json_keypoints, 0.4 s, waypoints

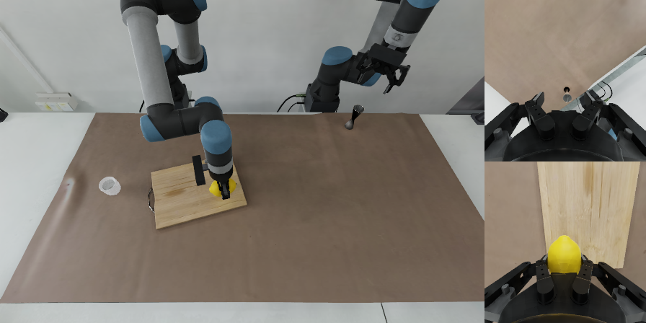R 604 -104 83, -1 0 -100, -97 -23 1, 54. L 330 413 300, -1 2 -100, -66 -75 -1, 85. Camera 981 -48 804, -56 2 -83, 1 100 1
{"right": {"points": [604.7, -103.7, 202.5, 640.1, -95.0, 82.3, 567.6, -112.0, 82.8]}, "left": {"points": [330.8, 410.6, 420.2, 295.5, 373.5, 299.7, 364.8, 452.2, 300.8]}}

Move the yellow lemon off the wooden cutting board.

{"right": {"points": [674.4, -231.7, 191.8, 690.9, -227.5, 71.8, 656.8, -235.5, 71.9]}, "left": {"points": [330.8, 410.6, 420.1, 295.4, 373.5, 299.6, 364.7, 452.3, 300.7]}}
